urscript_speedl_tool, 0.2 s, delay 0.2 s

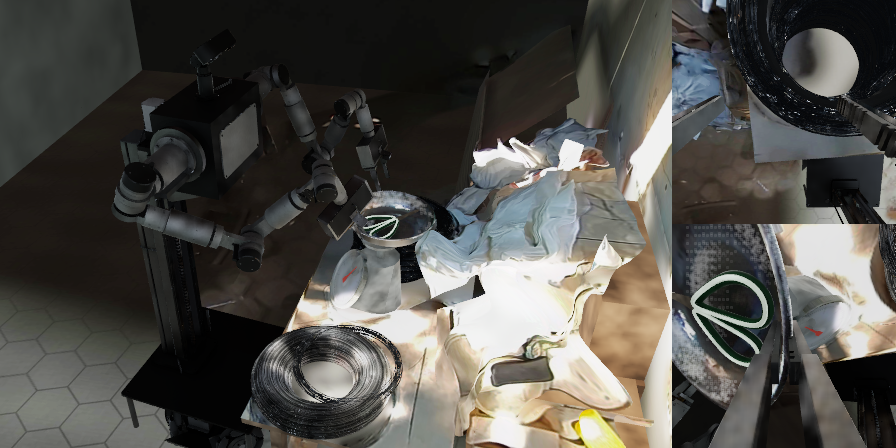R 73 1078 1524, 34 88 33, -63 48 -61, 5. L 159 1152 1938, 29 95 -10, -34 1 -94, 92. Camera 1389, 0 56 83, 100 0 0

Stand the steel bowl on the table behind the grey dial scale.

speedl(in_tool([0.020, 0.047, -0.026, 0.00, 0.04, 0.05]), a=5) # right
rq_move(255) # right
speedl(in_tool([-0.004, -0.007, -0.007, 0.00, 0.00, 0.00]), a=5) # left
rq_move(0) # left
